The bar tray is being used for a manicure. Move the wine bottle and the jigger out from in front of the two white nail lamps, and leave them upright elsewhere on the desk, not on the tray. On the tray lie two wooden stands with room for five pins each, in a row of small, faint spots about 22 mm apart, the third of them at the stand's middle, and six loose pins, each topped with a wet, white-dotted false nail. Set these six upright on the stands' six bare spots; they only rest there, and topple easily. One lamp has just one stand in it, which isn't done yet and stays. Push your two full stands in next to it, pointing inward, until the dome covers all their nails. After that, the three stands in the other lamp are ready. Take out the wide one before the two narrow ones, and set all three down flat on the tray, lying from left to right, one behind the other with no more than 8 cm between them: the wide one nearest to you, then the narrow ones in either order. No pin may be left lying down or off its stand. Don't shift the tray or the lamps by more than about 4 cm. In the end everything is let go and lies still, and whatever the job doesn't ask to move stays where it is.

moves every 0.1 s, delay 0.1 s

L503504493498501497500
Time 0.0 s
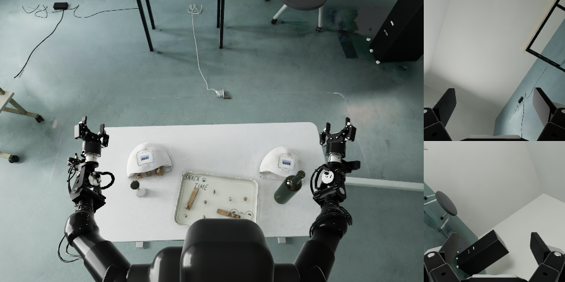C562 R635738401523486596550417476088e596724287 L372738401489490599455412486087e394720281

L505508486495502495500
L509518470490503490495
L513524457486504486495
L516529448483505484493
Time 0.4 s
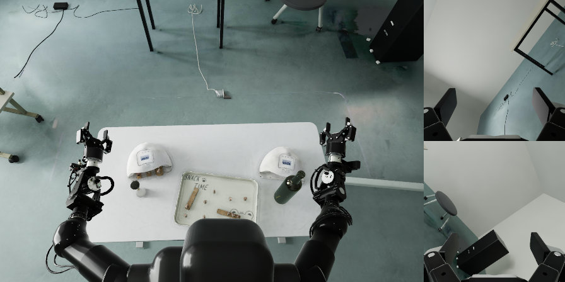C562 R635738401523486596550417476088e596724287 L377744393492501600444417497085e388717272

L515528446483505484495
L516529446483506484493
L516530446483506484495
L517530447483506483493
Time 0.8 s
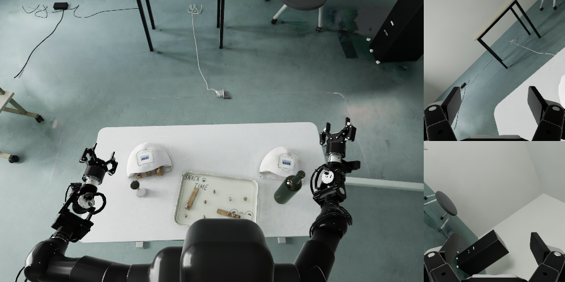C562 R635738401523486596550417476088e596724287 L385756372504526597425437520077e379707257

L517530448483505483495
L519532449483505484494
L521534450483506484500
L524536454484505484494
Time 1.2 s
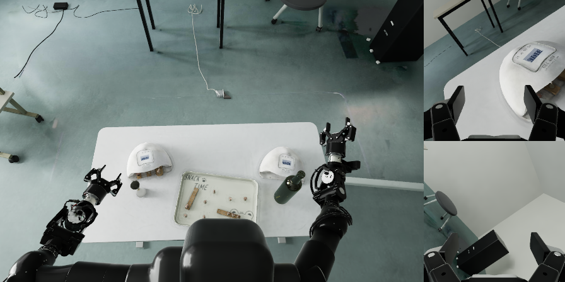C562 R635738401523486596550417476088e596724287 L395770349524547585414469541069e377698249

L526537458484505485495
L528534467487504487495
L525531476490503489500
L519522485493502492500
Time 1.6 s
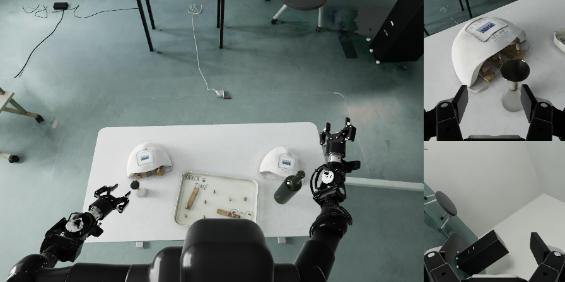C562 R635738401523486596550417476088e596724287 L404782336537556574413492549063e377698248

L512515492496501496500
L506507497
L503503499
hold
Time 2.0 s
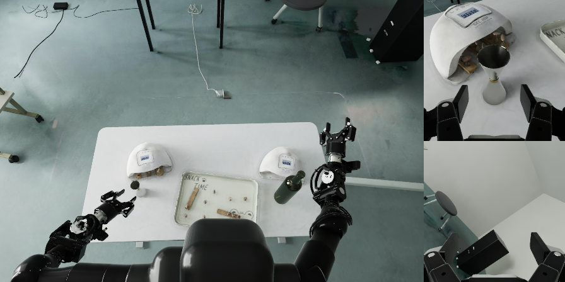C562 R635738401523486596550417476088e596724287 L408787333541557571414499551062e377702248

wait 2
L502503503
L504506506
L509510513500500500490
L512515519500500500490
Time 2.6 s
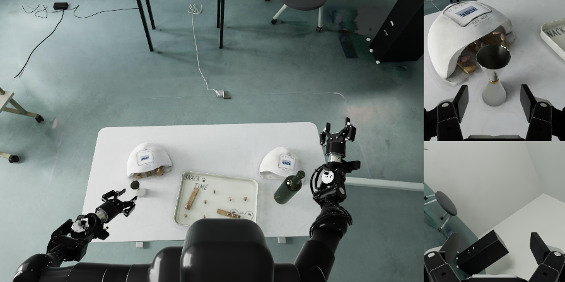C562 R635738401523486596550417476088e596724287 L409789334541558571414499551061e378704249

L514514521501500499488
L513513519501500499493
L509510513500500499494
L506506509
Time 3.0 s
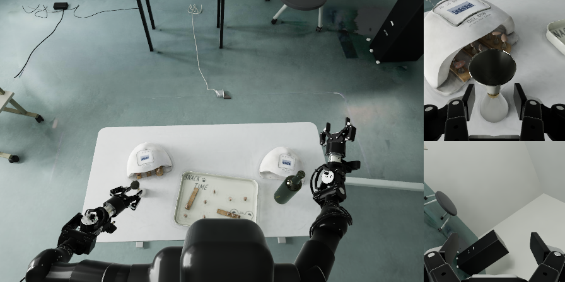C562 R635738401523486596550417476088e596724287 L414795342541558571414499551047e380712253

L503503504500500500482
L502501501500500500484
L500501500500500500467
L501501501500500500475
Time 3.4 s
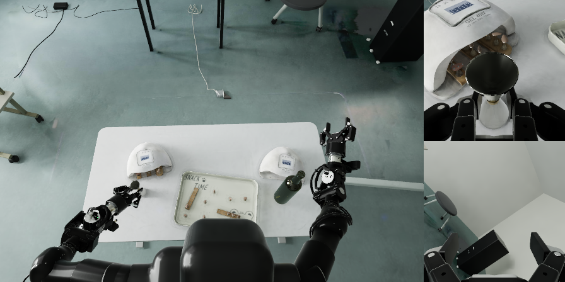C562 R635738401523486596550417476088e596724287 L414796343541558571414499551028e381714254

L501500501500500500482
L500500500500500500482
L500500500500500500482
hold
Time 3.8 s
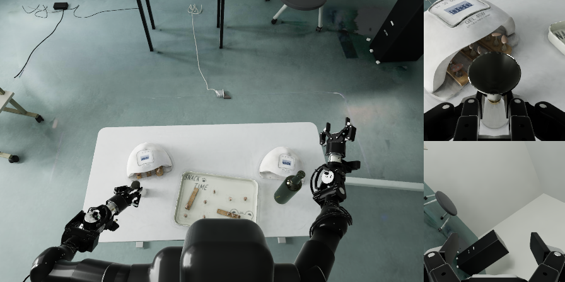C562 R635738401523486596550417476088e596724287 L415796343541557571414499551025e381714254

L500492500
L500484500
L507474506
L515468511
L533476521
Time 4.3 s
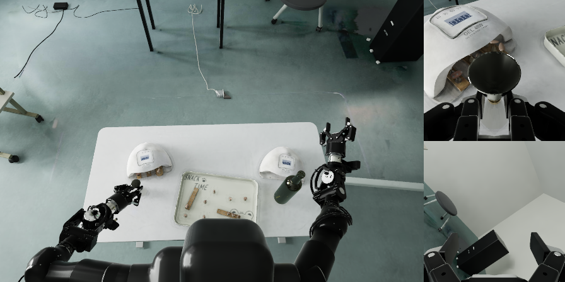C562 R635738401523486596550417476088e596724287 L417790344541558570414500551022e380711254

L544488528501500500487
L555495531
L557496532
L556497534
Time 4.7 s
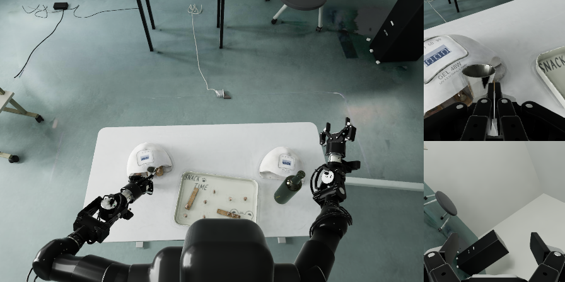C562 R635738401523486596550417476088e596724287 L433786354540559571413498550004e383715261

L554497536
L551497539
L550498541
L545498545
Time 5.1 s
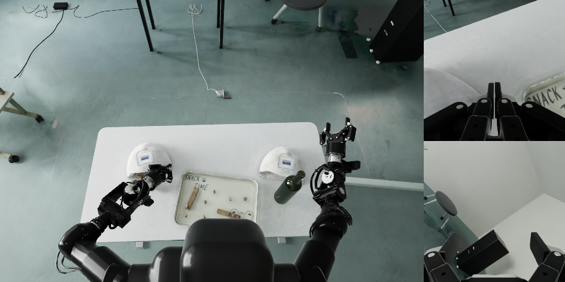C562 R635738401523486596550417476088e596724287 L452786368540559571414499550004e393725275

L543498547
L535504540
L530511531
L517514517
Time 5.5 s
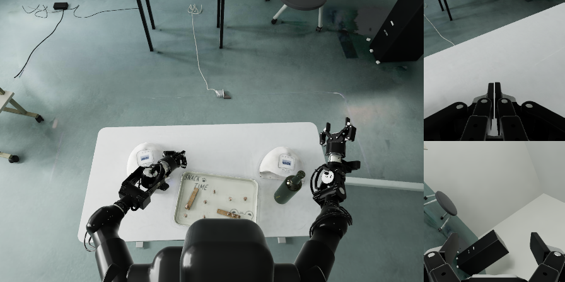C562 R635738401523486596550417476088e596724287 L466788385540558571414499550004e408729288

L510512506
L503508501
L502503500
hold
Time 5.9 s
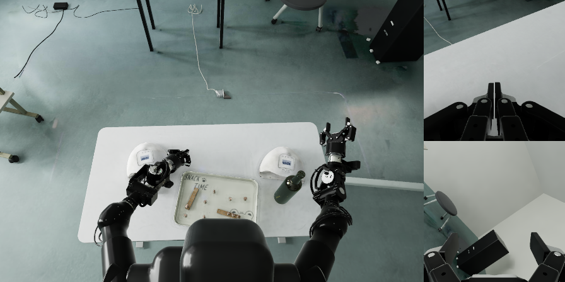C562 R635738401523486596550417476088e596724287 L469792388541558571414499551004e415731291

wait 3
L496498495499501501500
L492497491498502503500
L477494482494503507508
L468491473491505510508
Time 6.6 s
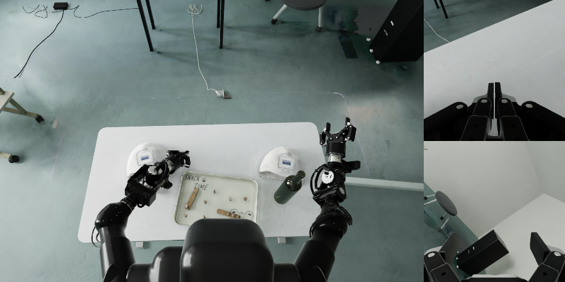C562 R635738401523486596550417476088e596724287 L468792385541561567415499553005e411729290

L458488467490506513514
L454489462489507514510
L451492460488508514514
L451494460488508515509
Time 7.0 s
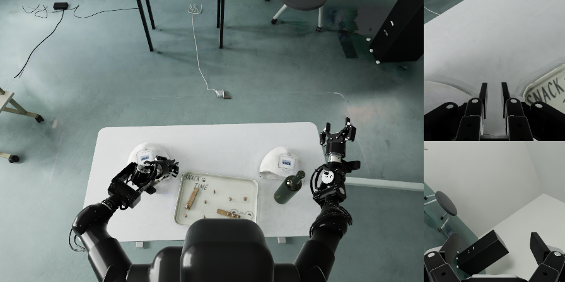C562 R635738401523486596550417476088e596724287 L453790369535578551422494563020e399719287

L453496463489507515513e480459494
L457498465489506513509e485461496
L464497475492505511510
L472499481494504509506
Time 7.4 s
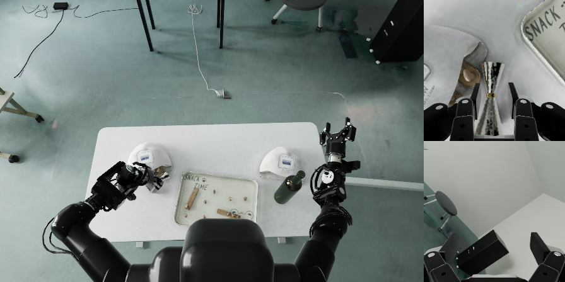C562 R635738401523486596550417476088e596724287 L436790353523591533431491572035e391706284

L482501486496503505505
L488500492498502503500e499483501
L494499496e500486503
L497494503
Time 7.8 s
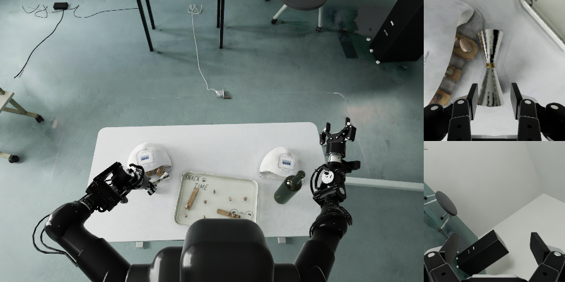C562 R635738401523486596550417476088e596724287 L430792347518595526435491576041e390701284

L499497502
L499499501
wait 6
L503503502502500501500
L506508504504500503500
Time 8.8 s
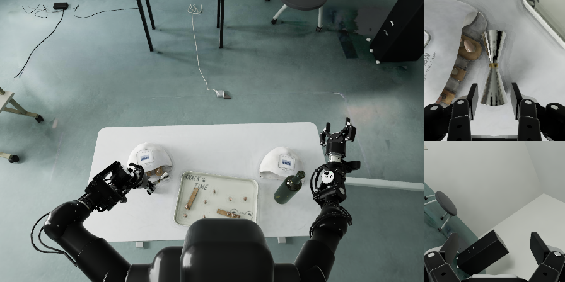C562 R635738401523486596550417476088e596724287 L429791348517594528435489575041e390700284

L513518504506501505494
L518525506508501507494e514512515
L518527504505501505494e517509518
L515522507503502503500
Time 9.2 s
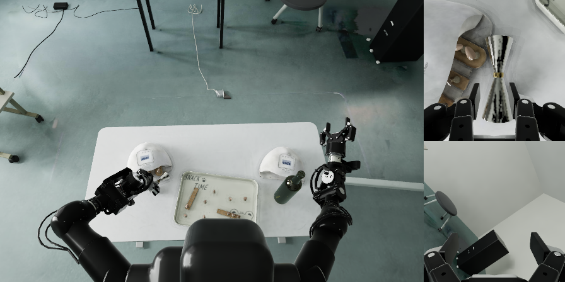C562 R635738401523486596550417476088e596724287 L432798351509592537436477573036e393704287

L509520510
L505523507
L504518504
L504513501e511500510
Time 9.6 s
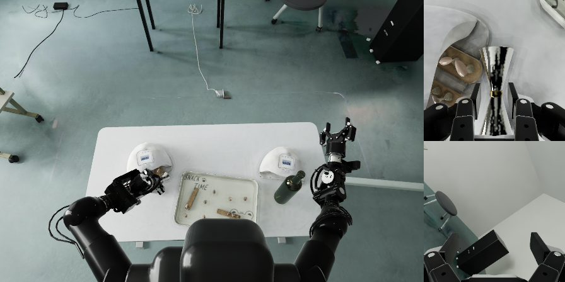C562 R635738401523486596550417476088e596724287 L435805355508591540437474573034e398708291

L503508500500501501495e509495509
L502500503501501501495
L502499502500501500474
L501501500499500500476
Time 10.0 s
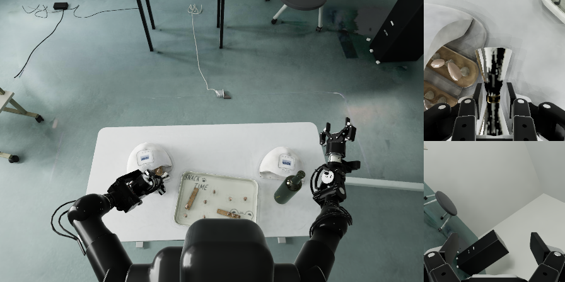C562 R635738401523486596550417476088e596724287 L435808355507591540437473573026e401707294

L501501500500500500485
L502501499500501500485
L501501499500501500485e502497503
hold
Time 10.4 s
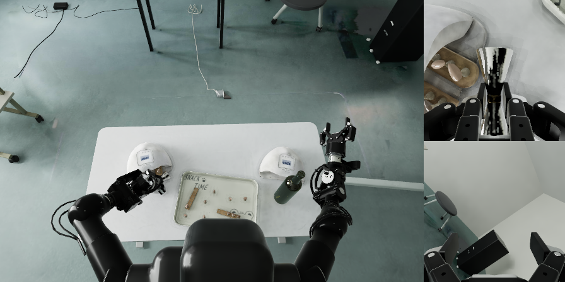C562 R635738401523486596550417476088e596724287 L436808355508591540438473573022e401707294

hold
hold
hold
L499495496
L499489494
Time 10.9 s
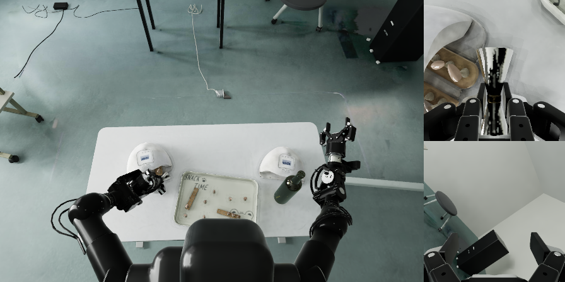C562 R635738401523486596550417476088e596724287 L436808355508592539438473574022e401706294

L492478489500502499490
L487470484499505499490
L477479477497513499490e481468483
L472490474496519498490e483473482
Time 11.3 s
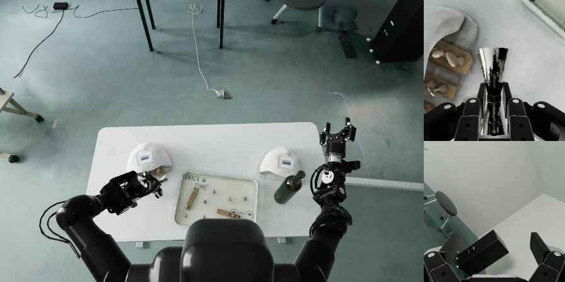C562 R635738401523486596550417476088e596724287 L434801347512593536444477580022e395699290

L467495472495520498490
L466496471495520498490
L466498471495519498490
L468498472495519498490
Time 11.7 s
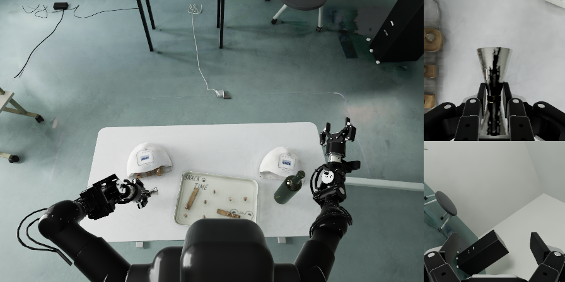C562 R635738401523486596550417476088e596724287 L421800332526595519475487596022e390692284

L474505478496515499490
L479512484497511499490
L489514491498506499490
L496513497e507504510
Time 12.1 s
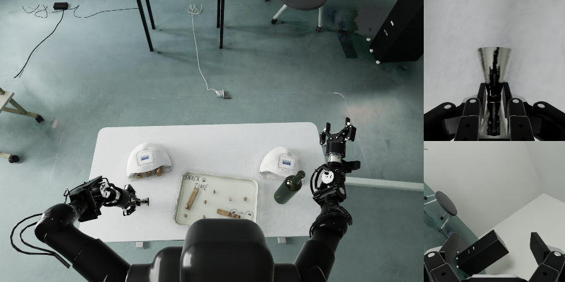C562 R635738401523486596550417476088e596724287 L414803326530595510492492599022e388692282

L500506499e506500508
L502499503
L501498504
L501499502
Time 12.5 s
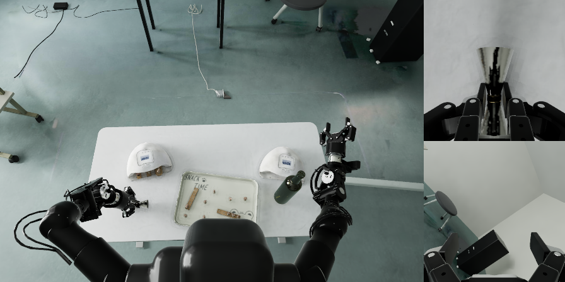C562 R635738401523486596550417476088e596724287 L413806324530595509493493599022e390693284

L501499502
L500499502
hold
hold
hold
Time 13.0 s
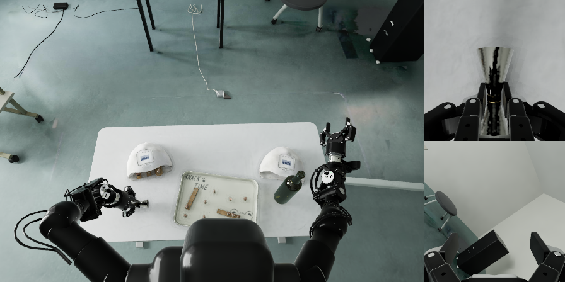C562 R635738401523486596550417476088e596724287 L413805325531595510493492599022e390693284

hold
L500503500
L500506500
L500507499
L500506499
L501504499
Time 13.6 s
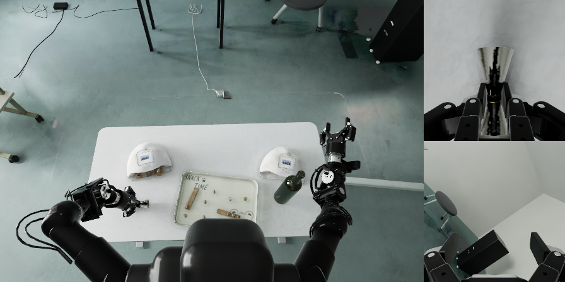C562 R635738401523486596550417476088e596724287 L413807325531595510493492599022e391694285

L501502499e505498507
L500501500500500500514e506497507
L501500501500501501511
L501500501499500503508
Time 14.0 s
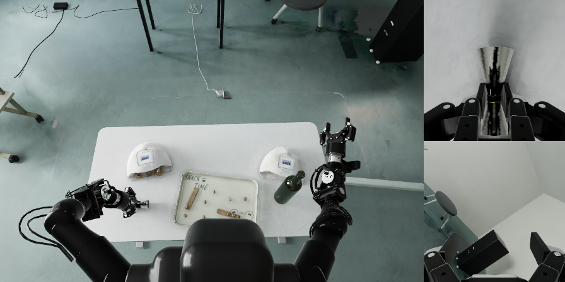C562 R635738401523486596550417476088e596724287 L413808325531595510492492599027e392694287

L500501500499500505500
L501500499498501510500
L500500499497500515500
L502499501497500518500
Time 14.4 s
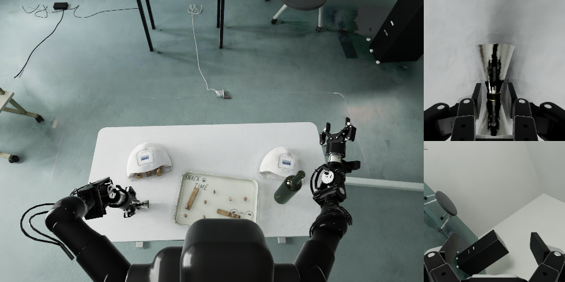C562 R635738401523486596550417476088e596724287 L412808325519598508492494599032e394692289

L502499500497501519500
L503499500496501520500e530494525
L503500500496501520500e536498527
L504500502496502520500
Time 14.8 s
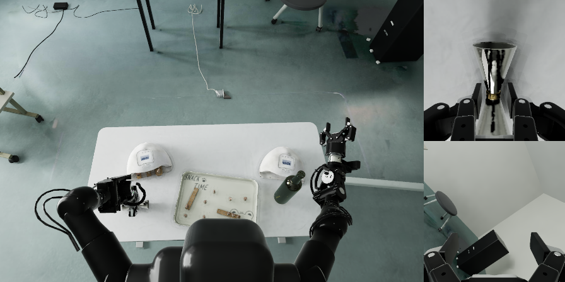C562 R635738401523486596550417476088e596724287 L411808325490599503491496600032e403690296

L503500500496501519500
L502500500497501516500
L502500500497501514500e539504516
L501500500498501510500e534501513
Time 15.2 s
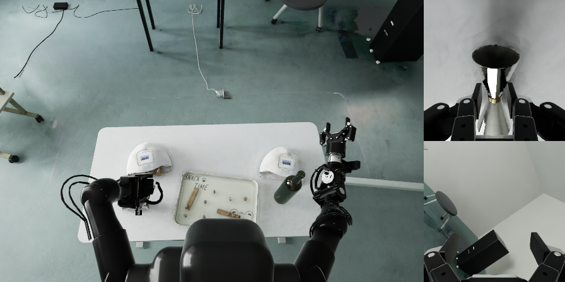C562 R635738401523486596550417476088e596724287 L411808324465594497491500600032e416692304

L502499505500503506500
L499499503500501503500
L498499501
L497500500500500501474e516495504
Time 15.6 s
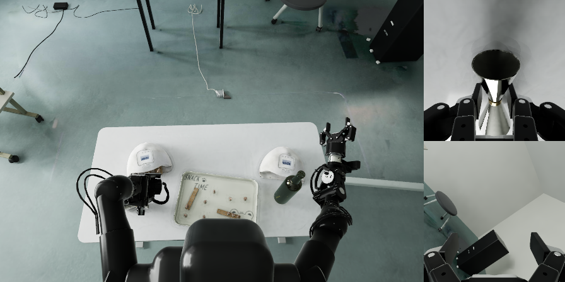C562 R635738401523486596550417476088e596724287 L412808325459591497493500600032e424693307

L497500500500500501474e519494504
L500498505501502501484
L499499501501500500484
L497499499500499500484
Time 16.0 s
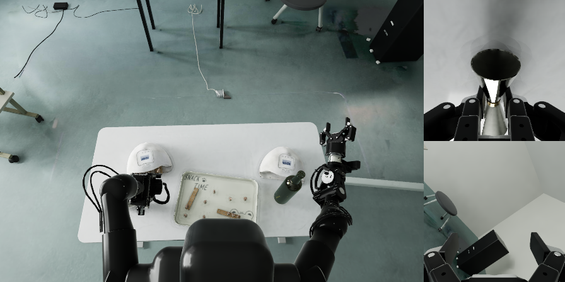C562 R635738401523486596550417476088e596724287 L412809325458591497494500600023e427692308

L498499500
hold
hold
hold
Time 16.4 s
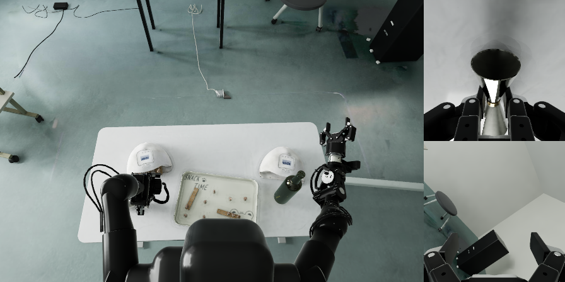C562 R635738401523486596550417476088e596724287 L411808325458591497493500600023e428692308

hold
hold
L500492500
L500484500
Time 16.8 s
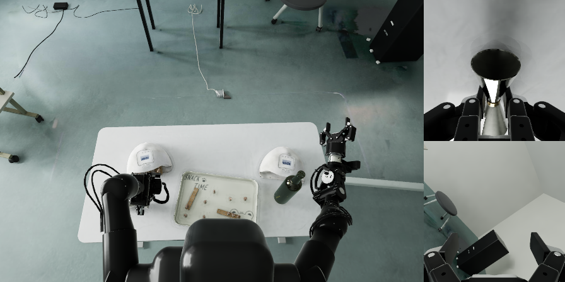C562 R635738401523486596550417476088e596724287 L412808325458591497493500600023e428690308

L499466500
L499453500e509454492
L506457510504497495490e508455490
L515467518507496491490
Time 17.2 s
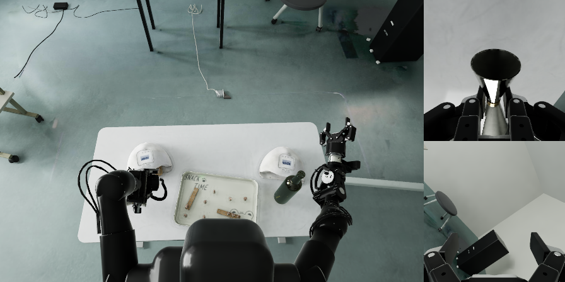C562 R635738401523486596550417476088e596724287 L412795325460591497492500600023e429679306

L522482524510492486490
L527493528512489481490
L528498531513488479490
L527498531513487480490e480501493
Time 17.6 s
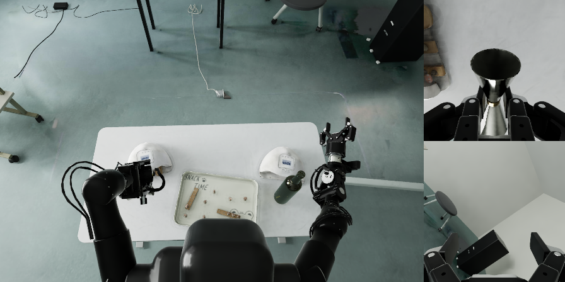C562 R635738401523486596550417476088e596724287 L424788337485598509477487597023e423672302

L527499530513488480490e481504495
L528499530513489480490
L527499529513488479490
L526499529512488480490
